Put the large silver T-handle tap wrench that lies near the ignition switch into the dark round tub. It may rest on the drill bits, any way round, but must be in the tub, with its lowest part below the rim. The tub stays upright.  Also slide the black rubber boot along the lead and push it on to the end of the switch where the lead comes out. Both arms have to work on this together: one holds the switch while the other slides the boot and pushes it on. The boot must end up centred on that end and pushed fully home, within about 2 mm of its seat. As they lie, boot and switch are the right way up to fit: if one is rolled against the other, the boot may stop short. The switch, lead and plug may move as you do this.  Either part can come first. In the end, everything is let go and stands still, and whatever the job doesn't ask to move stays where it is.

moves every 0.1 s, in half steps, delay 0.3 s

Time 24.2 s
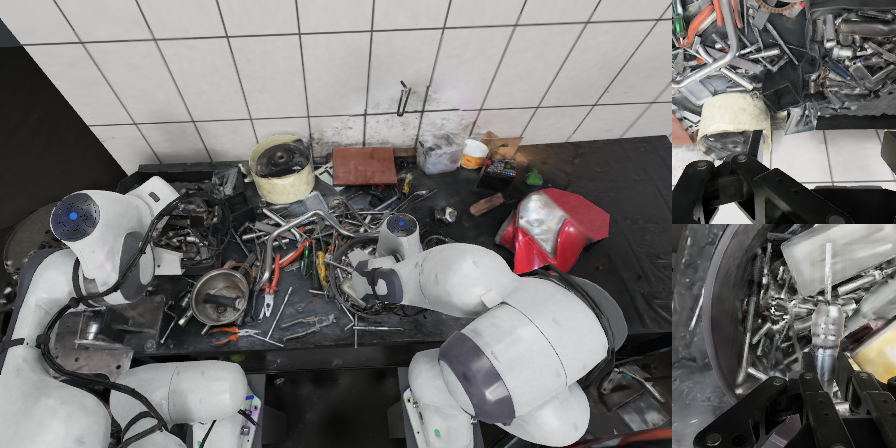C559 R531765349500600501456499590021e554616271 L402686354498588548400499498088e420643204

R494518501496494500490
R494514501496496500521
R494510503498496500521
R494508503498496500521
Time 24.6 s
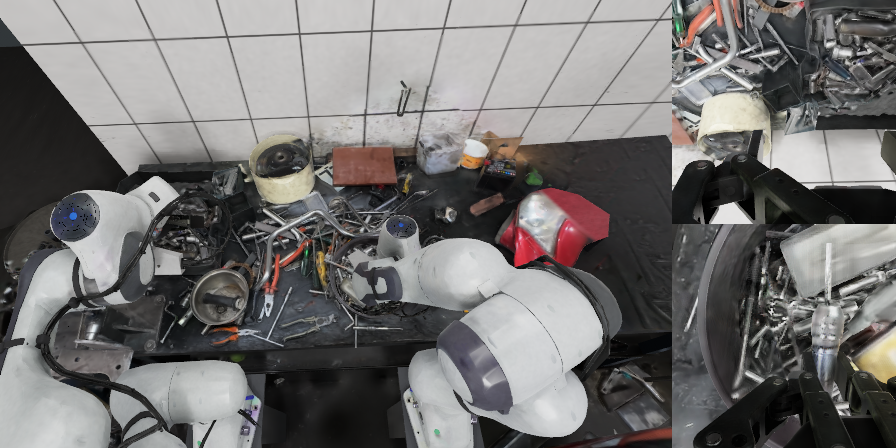C559 R531767349500600501456499590021e554616273 L402686354498588548400499498088e420643204

R494510503498494500515
R494510501
R494508501
R494506503
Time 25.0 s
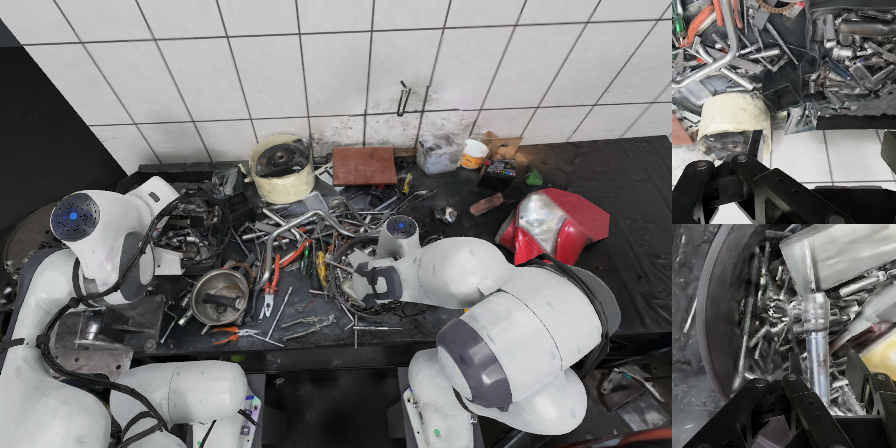C559 R531767349500600501456499590041e554616274 L402686354498588548400499498088e420643204

R496504502
hold
hold
hold
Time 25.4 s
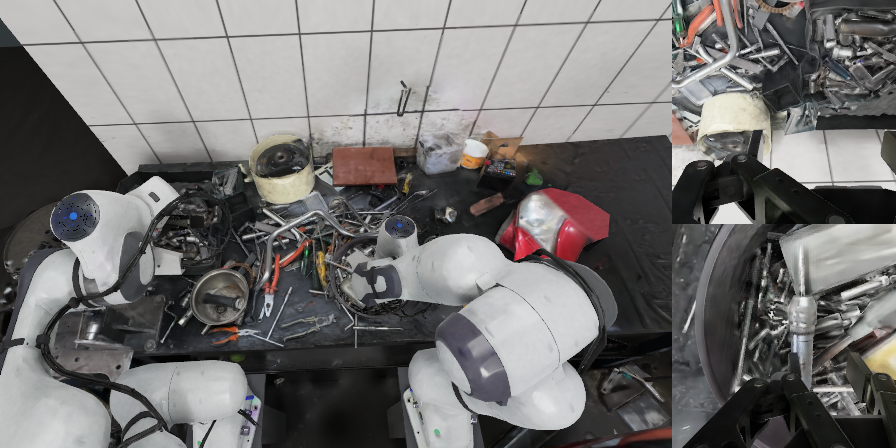C559 R530768349499600500454500589042e554616276 L402686354498588548400499498088e420643204

hold
hold
hold
hold
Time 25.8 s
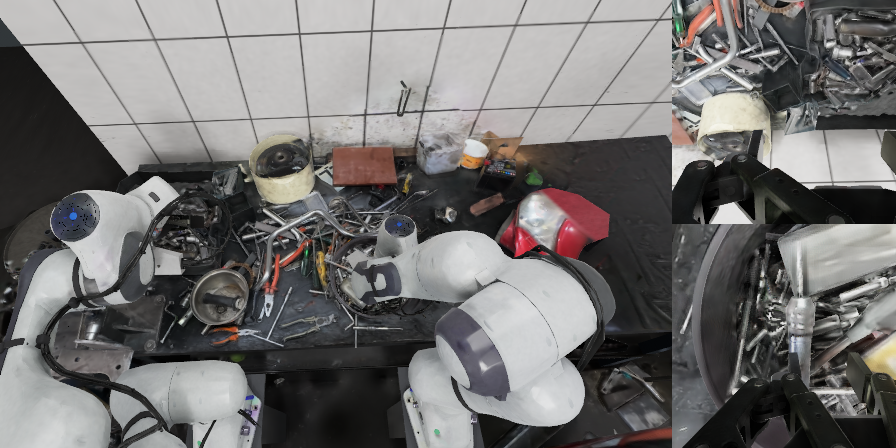C559 R530768349499600500454500589042e554616275 L402686354498588548400499498088e419642205

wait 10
R502482498 L511492513498508500500
R502468498 L520486526498516502500
R504440498 L538476549496530502500
R503416494 L554470568494540503500
R499424494 L548474562494534501500
R506426495498496500500 L552478570494536499500
R511438493496488500500 L557478575494538499500
R511454493494488503500 L548480564494532499500
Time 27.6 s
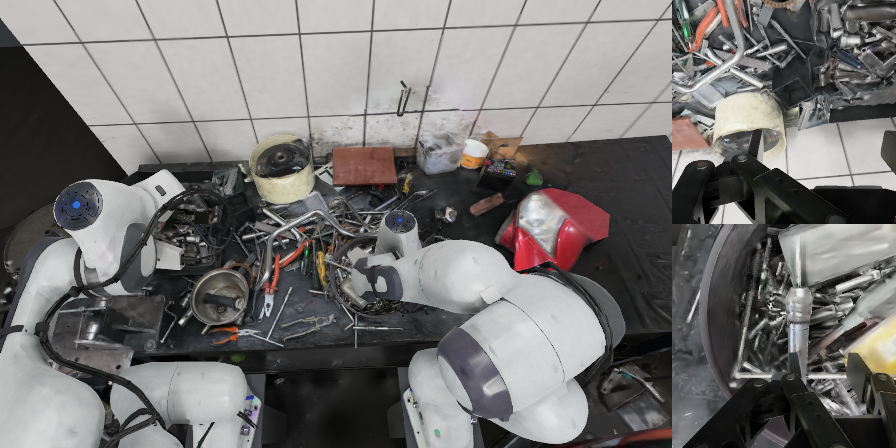C559 R531761350501600501453500588042e554617268 L408683359502588547401496512088e415638209

R522468496494480501500 L554480568496534498495
R532478499492474499500 L560482571496536498495
R534486499492474497500 L556484563496534498495
R542490500492470495505 L562486567496536498500
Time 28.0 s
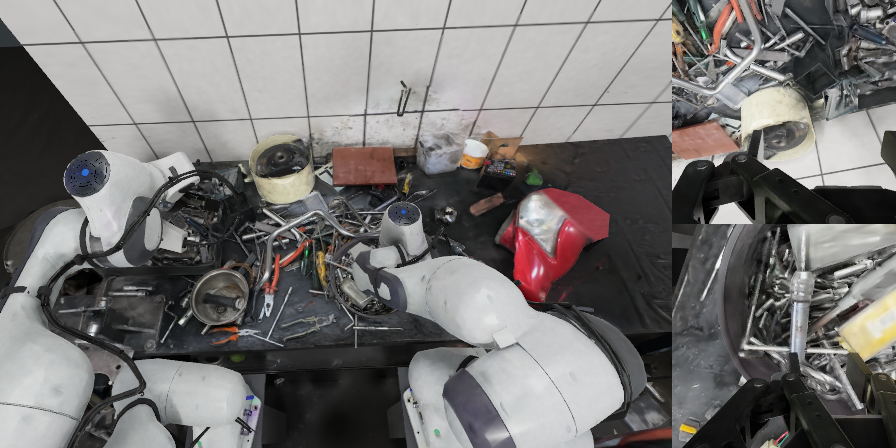C559 R534753350503600501447500585042e555617258 L414681368508589544404495527088e410631219

R551492504492466495505 L569488572498536498500
R549492504492470495505 L564490567498534498500
R553494505492468495500 L570492568498534498500
R557494505489466493500 L572494570498536498500
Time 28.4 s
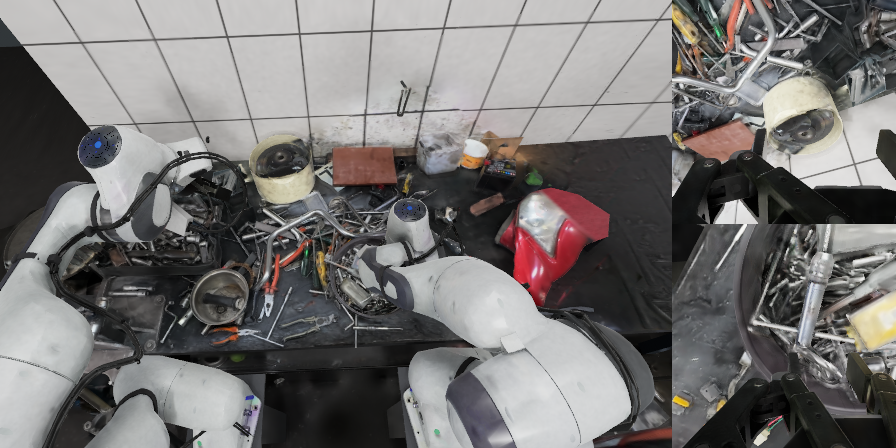C559 R539752351506600500434503575046e556618257 L423679376514590541410495543083e406625229

R553494503489468493500 L570494566498534498500
R553494505490468495500 L574498568500534498500
R553496507492466495500 L578500567500536498500
R551496508492468495500 L576502564500534498500
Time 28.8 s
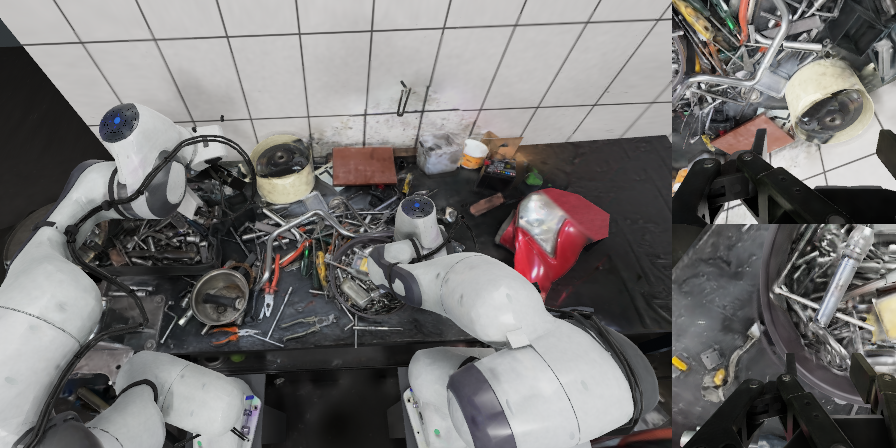C559 R547752352510600500422508562047e556617257 L432679384520591537418495557083e405621240

R553496505492468495506 L580504563500534498495
R555498505491468493506 L584506563500534498495
R553500505491468493506 L582508561502534498495
R555500505492468495500 L586510561502534498500
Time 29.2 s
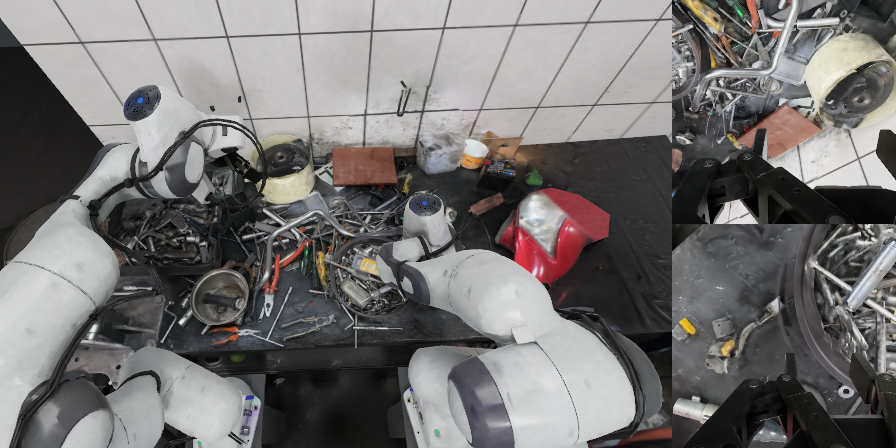C559 R555752353513599500413512547047e557617258 L443680391525591533428495570083e406618251

R555502505490466495500 L588514561502534498500
R555502507492468495500 L585514559502532498500
R555504507492468495505 L587516557502532498500
R555504509492468495505 L591520554504534496500
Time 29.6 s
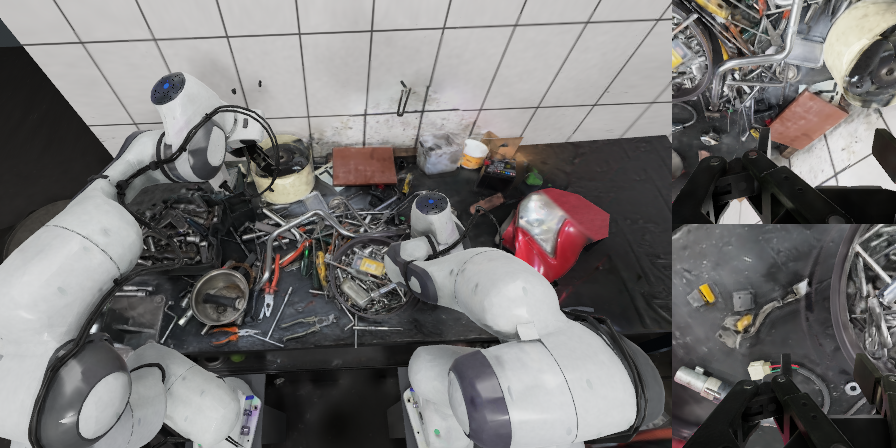C559 R562751354518598500406517531053e557617258 L455682398531591529441494580078e410616262

R553506509492466495500 L591520552504534496500
R553508511493466495500 L591524548504532496500
R553508513494466497500 L592524546504532498500
R553510511494468497500 L592526544504532498500
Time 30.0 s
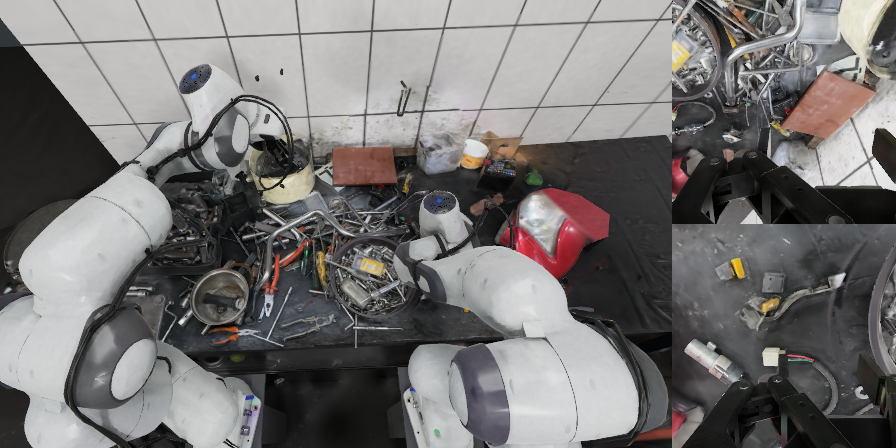C559 R570750355522598501403522513058e557617259 L468686404536590524455494589078e415616272

R553514509494468497500 L594528542504532496500
R553516509494466497500 L596530538504530496500
R551518510492466497500 L595532534502530496500
R551518510492466497506 L599532529502530496500
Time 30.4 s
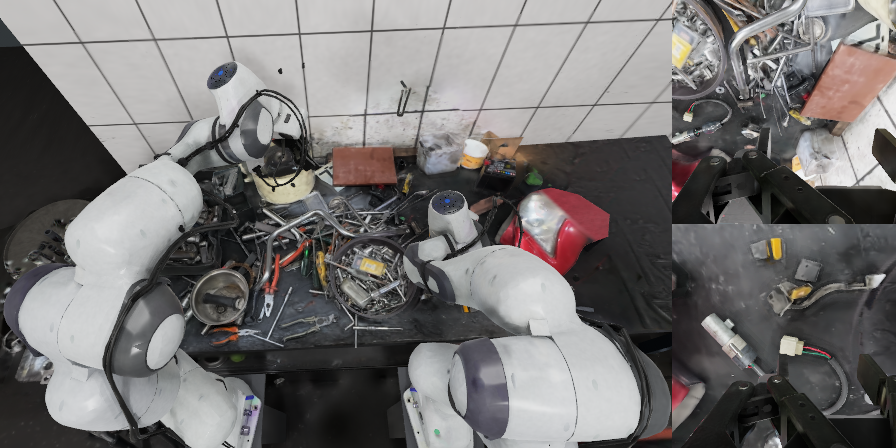C559 R578749357526597503404526496058e558617259 L481690409540589520469493595078e422617281

R553516509492466497506 L601534525502532496500
R553516509494468497506 L600534523502532496500
R553522511494468497500 L598538519501532494500
R553530513494466497500 L598538516501530494500
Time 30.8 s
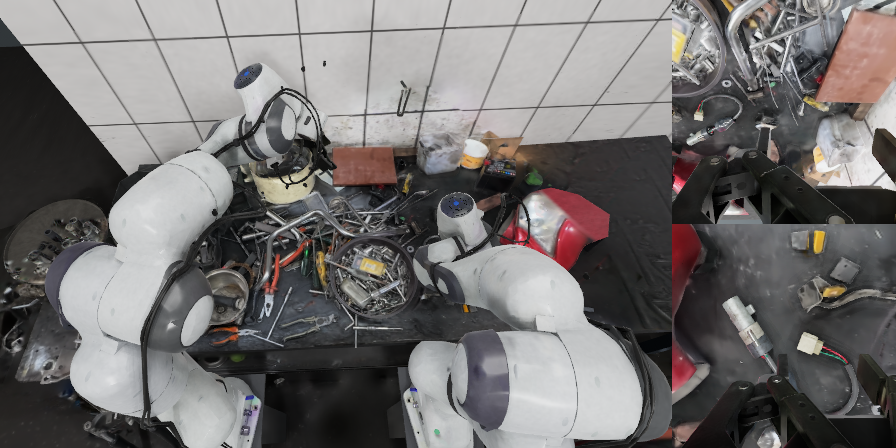C559 R585749358529596506407530477063e559617260 L494696413544588516482491598078e429620289

R554536515492466497500 L596540514501530494500
R554552519492466497500 L595540510501530494500
R554564525492468497500 L597540508501530492500
R555574531492468499500 L595540506501530492500
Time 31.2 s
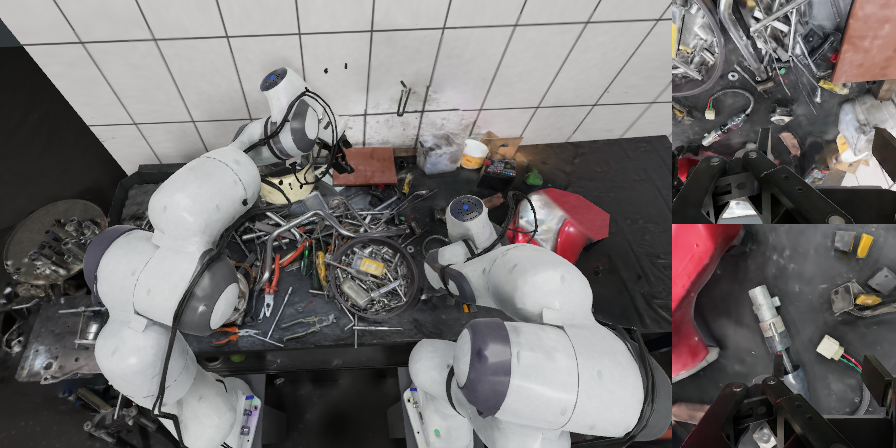C559 R593750360532594510414533461064e560616263 L507702415547587511496490599078e436624296

R555584537490468499500 L593542504501530492500
R558594545490468499500 L591544502501528492500
R558600547490470499500 L589544502501528492500
R540582539492482503500 L588546498503528492500
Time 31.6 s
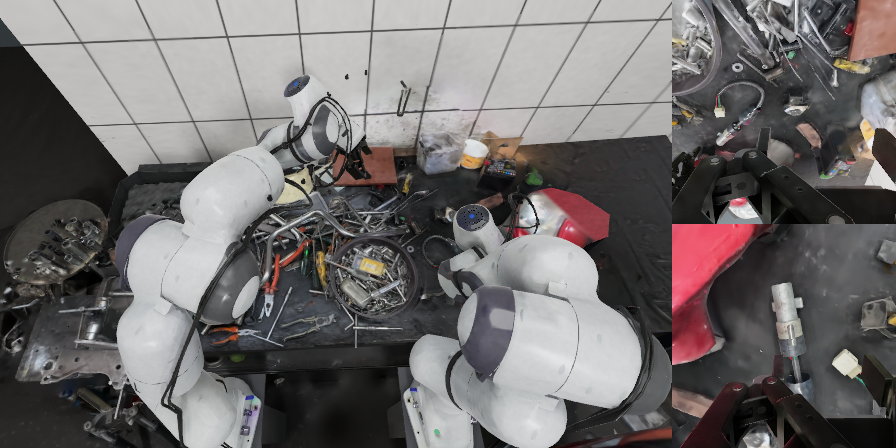C559 R600756362534593514425536445064e564616274 L521709414550586505510488599078e442629302

R525562528494494505500 L588546496503528490500
R512538521 L584544497501526490500
R507520513 L582546497503524490500
R505512508 L582546495503524490500
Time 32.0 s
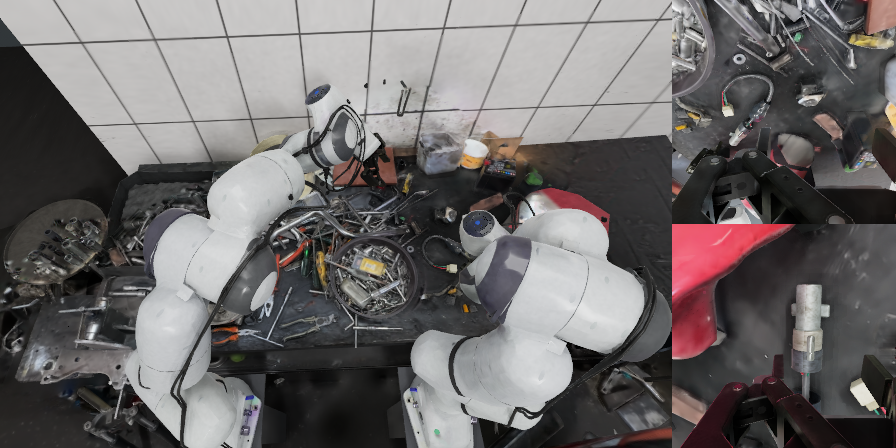C559 R606766366534593515434535433064e571617287 L533717413552585500522486596078e448634307

R505510506 L578544495503524488500
R504512504 L580546493503522488500
R502512504 L580548491503522488500
R502510502 L574544494503520488500
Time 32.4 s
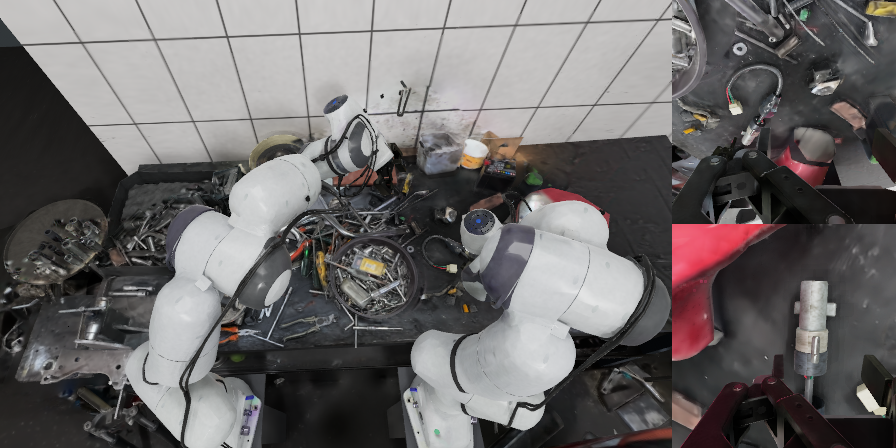C559 R606767368533593515434535433064e573619291 L544725410554584495533484593078e452640312

R500508502 L576544491503520488500
R500504502 L577548489505520488500
L569540490505518488500
L571544488505518486500
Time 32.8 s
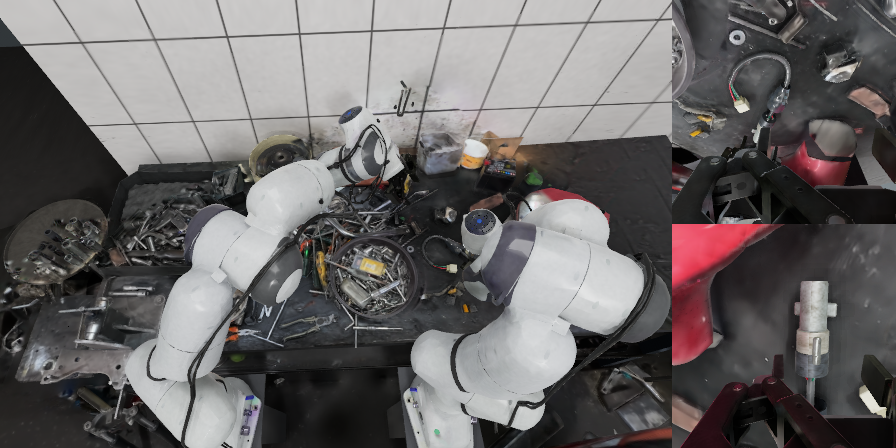C559 R607769368533593515433534434064e574619293 L554733407556582489543482589078e456646316

L573548484505520486500
R498496498 L561540487503516488500
L565544484503516488500
L569546480503518488500
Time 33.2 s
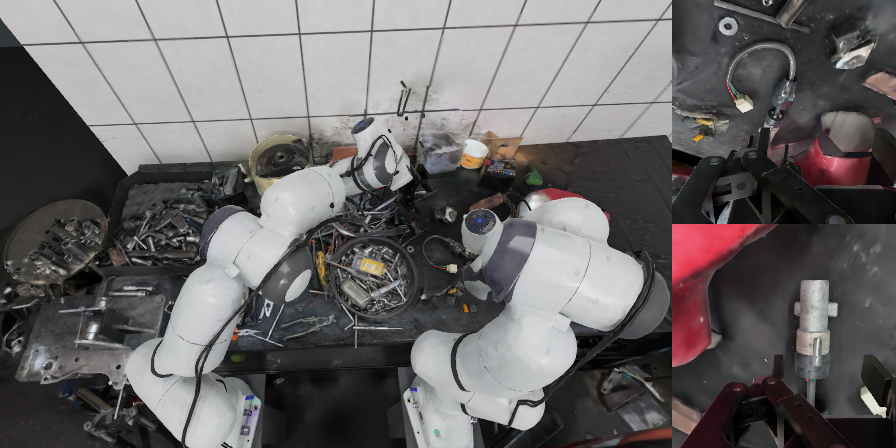C559 R607769368532593515433534434064e574619294 L563740403558580485551479584078e460652318

L559536485503514488500
L561542481503516488500
L564546476505516486500
L553534483503512488500
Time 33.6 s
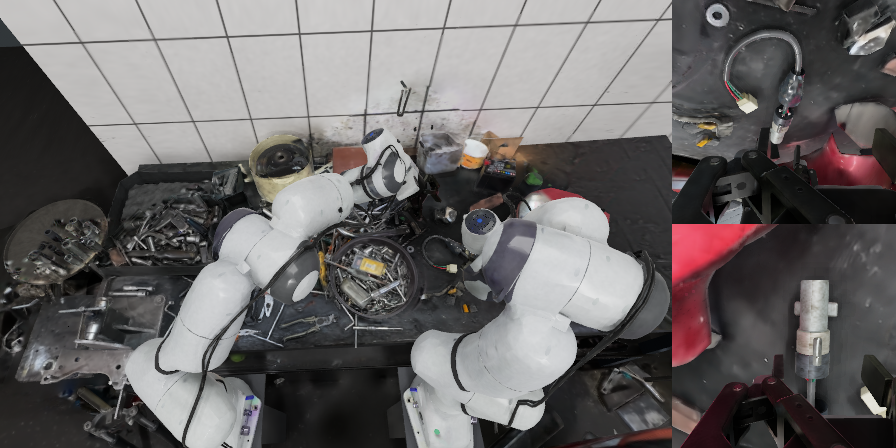C559 R607769368532593515433534434064e574619294 L571747398559579481557477579078e463658321

R500496498 L556538479503512488500
R502496498 L556538477505514488500
R502496498 L549530484505510490500
R502496498 L547530482503510490500
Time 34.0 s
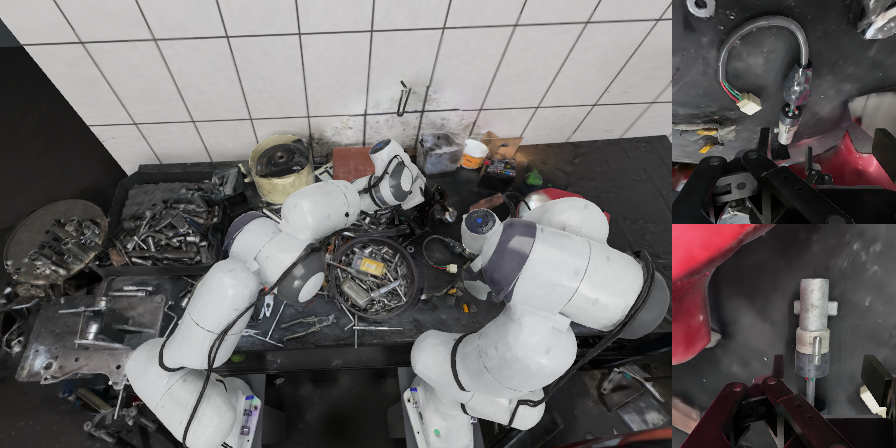C559 R607769368532593515433534434064e574619294 L577754394560577477562474574078e466663322

R502496498 L545528482503508490500
R500496498 L543526484503508490500
L535520489503506492500
L533516491503506492500
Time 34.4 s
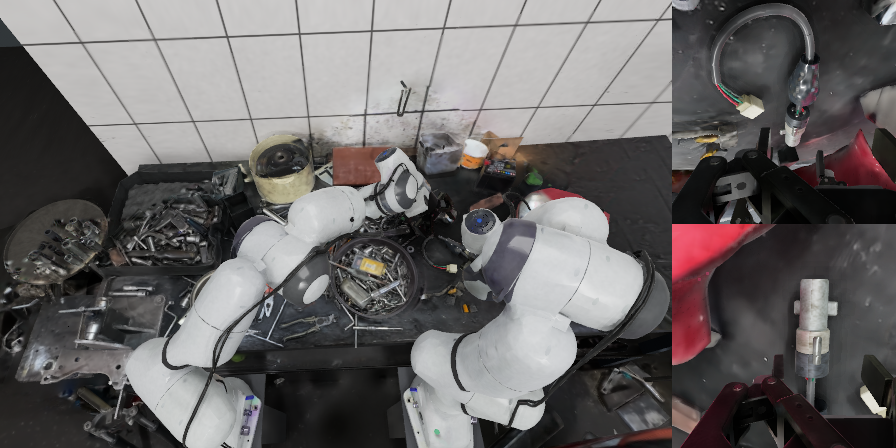C559 R607769368532593515433534434064e574619293 L582759390561575475565471570078e468668323

R500500496 L529512491501506492500
R500500496 L529512491501504492500
R500502496 L527512492501504492500
L527512492501504494500
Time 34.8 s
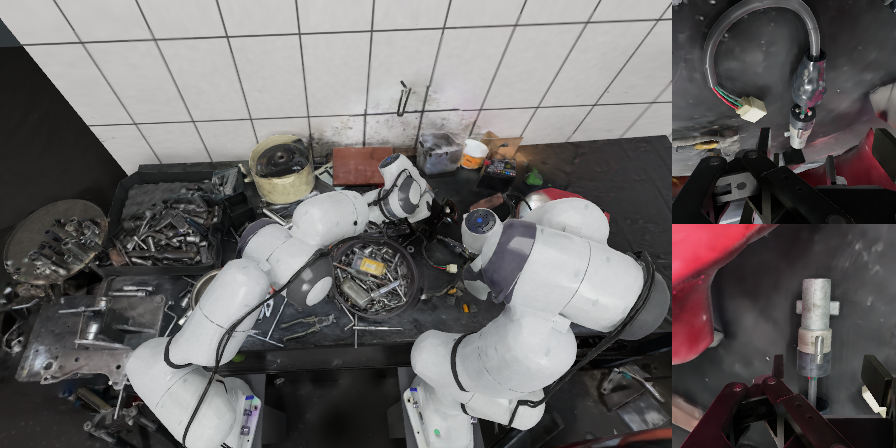C559 R607769369533593515433534434064e574619293 L585762388561574474567469568078e469671323

L527512492501504494500
L525510492501504494500
L522506494501504494500
L518504498501502494500
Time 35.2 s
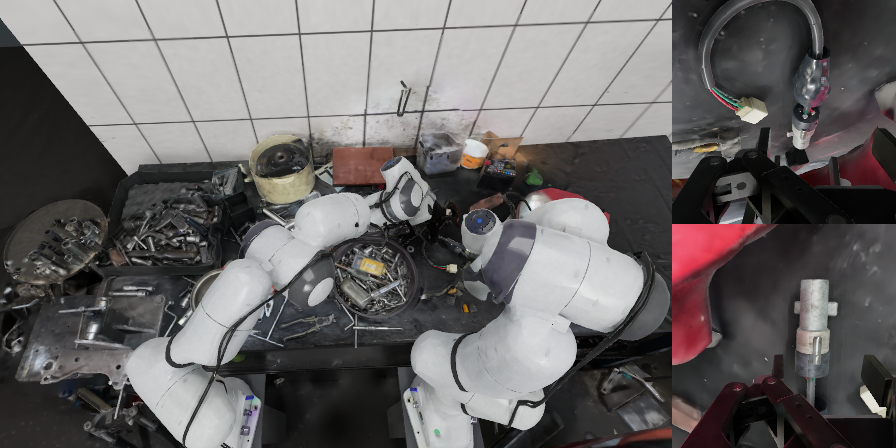C559 R607769368532593515433534434064e574619293 L587764387561574472568469567078e470673324

L516500501501502494500
L514498501
L514498501
L514498501
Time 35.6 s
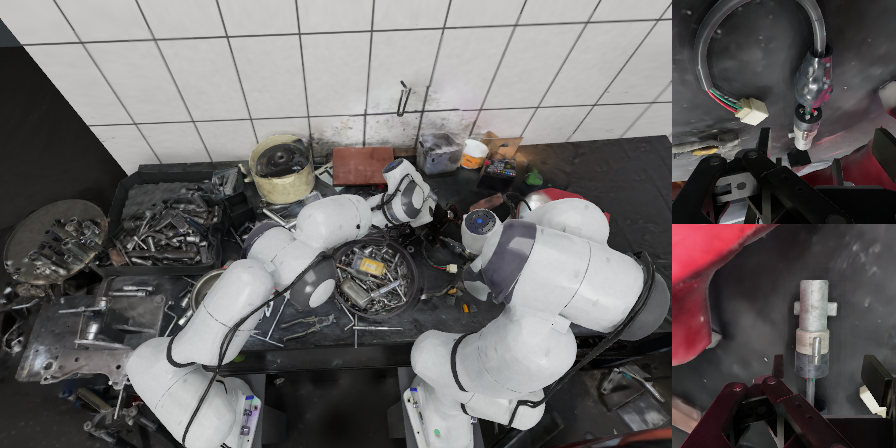C559 R607769368532593515433534434064e574619293 L588765386562574472568468566078e470674324

L512500501
L510502499
L506502499
hold
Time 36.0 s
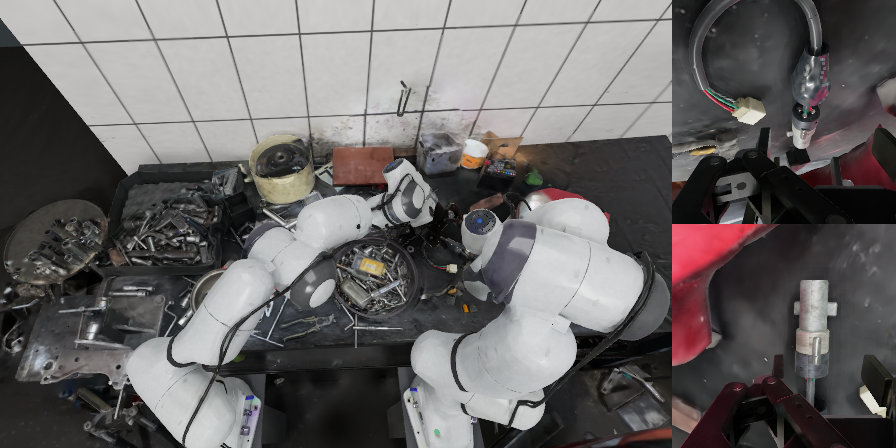C559 R607769368532593515433534434064e574619293 L589765386563573472568467565078e471675324

hold
hold
hold
hold
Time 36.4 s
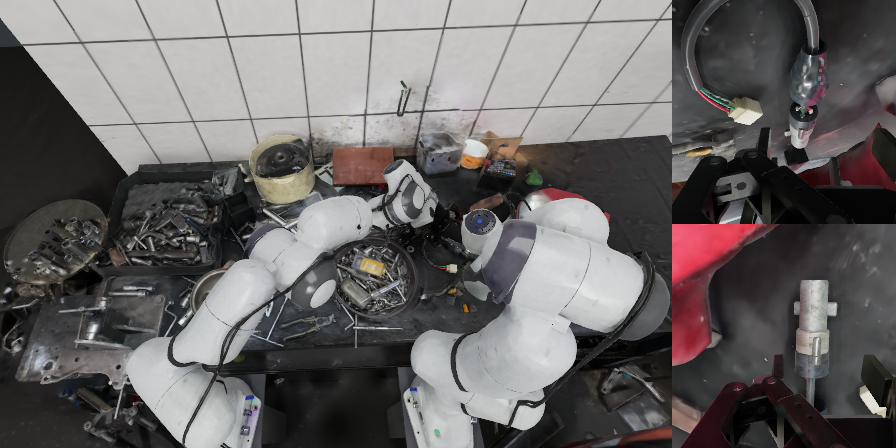C559 R607769368533593515433534434064e574619293 L590765386563572472568466565078e471676324

hold
R502504500 L500506502
R506508501 L502512502
R510516501 L507526505
R514526503 L513538509
R517534507 L517546513
R515542511 L519550512
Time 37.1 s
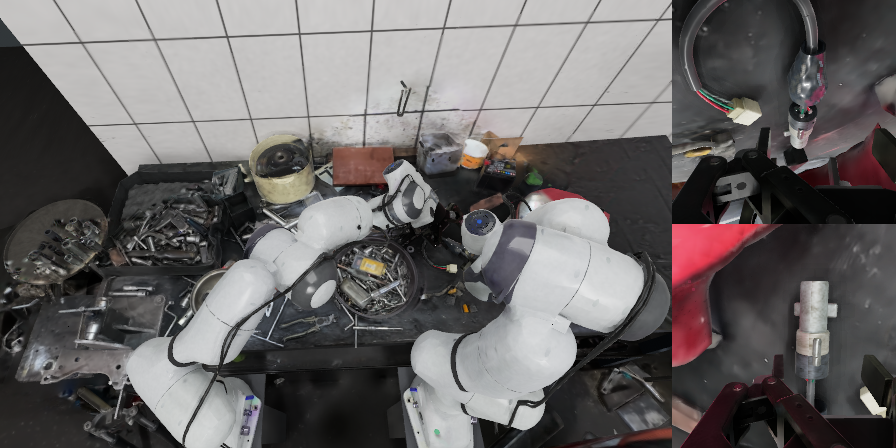C559 R607769368533593515433535434064e574619293 L590766386563572472568466565078e471677324

R513548515 L517546511
R510552517499498506500 L517540507
R508552519499498506500 L514532501
R504548520499498508500 L512524499
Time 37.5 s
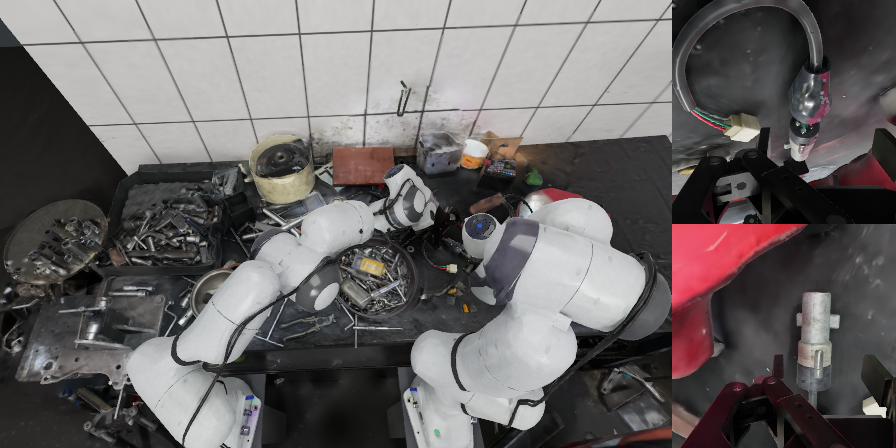C559 R610771367535592515434536434064e576620295 L592772387564571472567466566078e473683324

R502542518499498508500 L508516499
R500538518499498508500 L506514499
R497534516501500508500 L504514498
R497534516501500508500 L504514498
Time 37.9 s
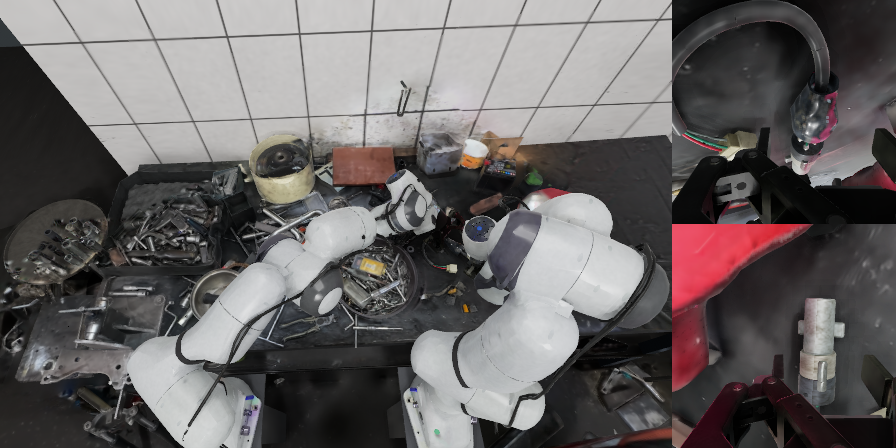C559 R611775367535592515434536434064e578621299 L594776386565571472567465565078e474688324

R497536514501500508500 L504516498
R497532514501498508500 L504516500
R495530514499498508500 L504516500
R493526515499498508500 L502512502
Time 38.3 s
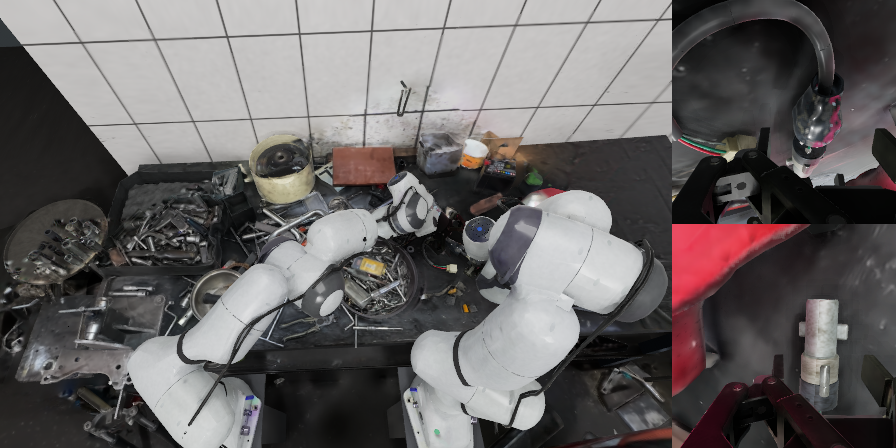C559 R612776367536592515434536434064e579623301 L595778385565571471567465565078e475690324

R493524513499498508500 L500508502
R493524513499498508500 L498506504
R493522513499498508500 L496504504
R495522510499498506500 L496504504
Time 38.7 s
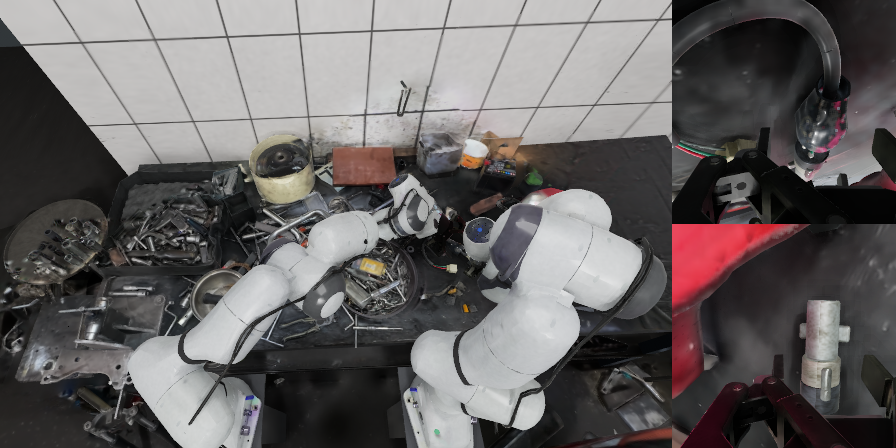C559 R612777368535592515434536434064e580623302 L596779385565571471567465565078e475692324

R499518506 L496504504
R500510504 L496504504
L498504502
R502496500
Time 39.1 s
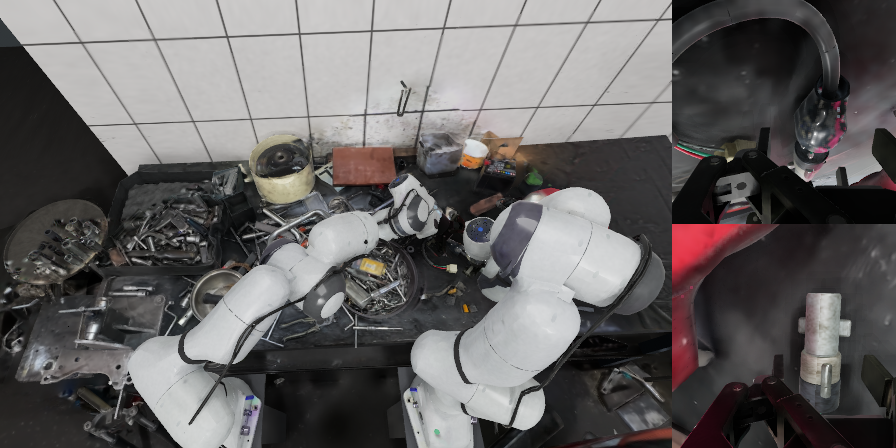C559 R611780369533593515433534434064e581624304 L596779385564571472568465565078e475692323

R500492498
R500492496
R500492496
R500492496
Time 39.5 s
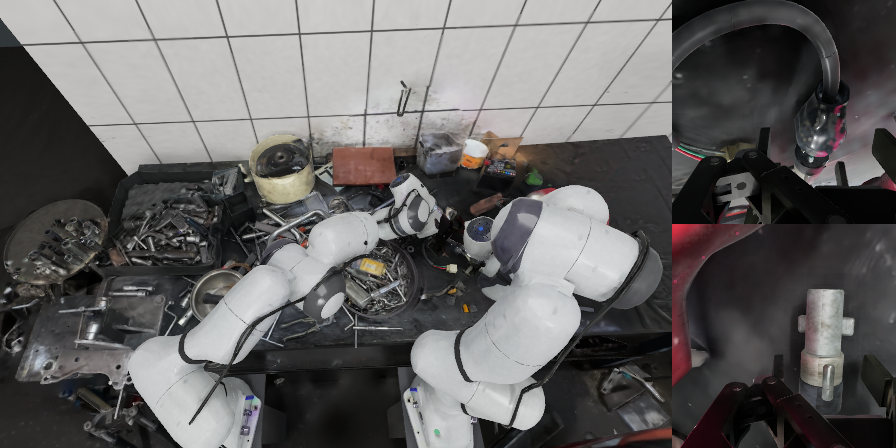C559 R611781370532594515433533433064e582625306 L596780385563572472568466565078e475692323

R500492496
R500494496
R498494496
R498494496
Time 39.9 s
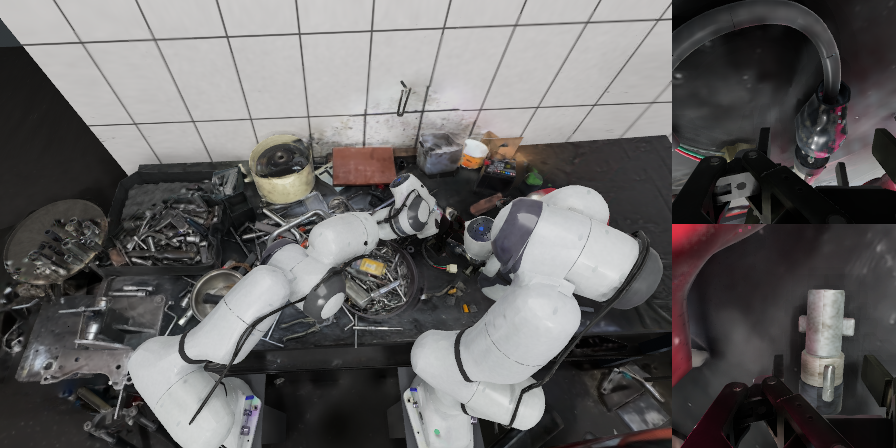C559 R612781370532594515433533433064e582625306 L596780385563572472568466565078e475693323

R498494496
R497496494
R497498494
R498498496
hold
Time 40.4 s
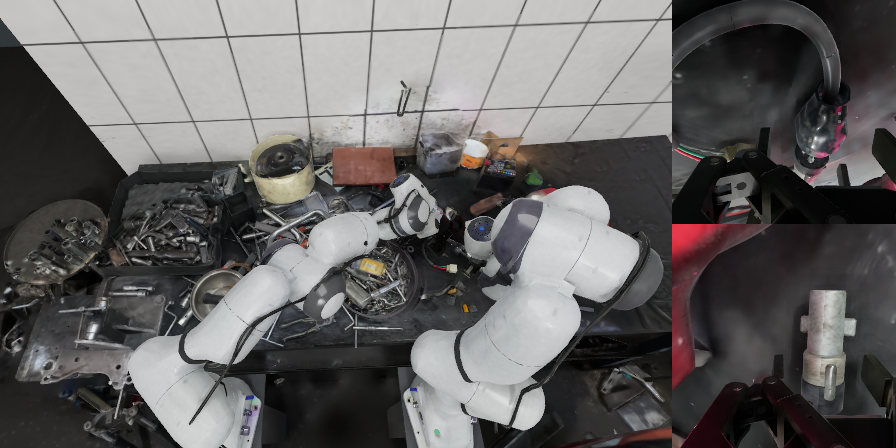C559 R612780370532594515433534433064e582625305 L596780385563572472568466565078e475693323

hold
hold
hold
R500500502 L500500500500500500488
